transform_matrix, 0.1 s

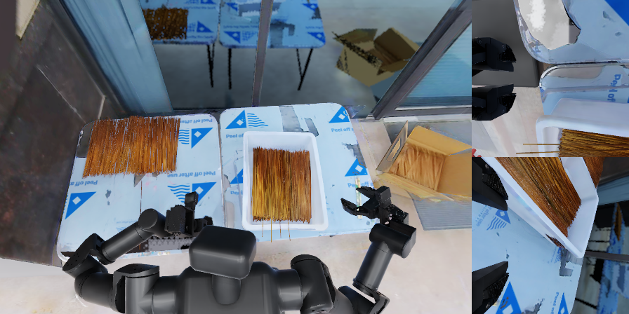R 377 -544 181, 70 40 -59, 49 -87 1, 82. L 217 55 163, -7 -47 -88, 0 -88 47, 22. Camera -2 -14 1288, 47 -3 -88, -5 -100 1
right matrix: 0.510 0.493 0.705 0.377 0.296 -0.870 0.395 -0.544 0.808 0.007 -0.589 0.181; gripper: 0.082
left matrix: 0.998 0.003 -0.069 0.217 -0.030 -0.883 -0.468 0.055 -0.062 0.469 -0.881 0.163; gripper: 0.022

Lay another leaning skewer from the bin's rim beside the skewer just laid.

left matrix: 0.995 -0.011 -0.099 0.218 -0.062 -0.844 -0.533 -0.017 -0.078 0.536 -0.840 0.184
